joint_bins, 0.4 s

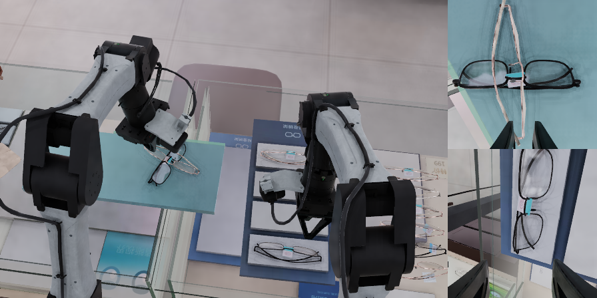R joints 17 113 92 -93 -7 -84, 257 -132 110, -42 0 -91, 90 16 -41, 48. L joints 1 115 96 -73 9 107, 376 206 92, -3 -16 -99, -96 28 -1, 16. Camera -155 -65 976, 52 12 -84, 22 -98 0

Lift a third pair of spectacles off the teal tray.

128 128 128 128 128 128 123 127 130 121 136 128 127 42
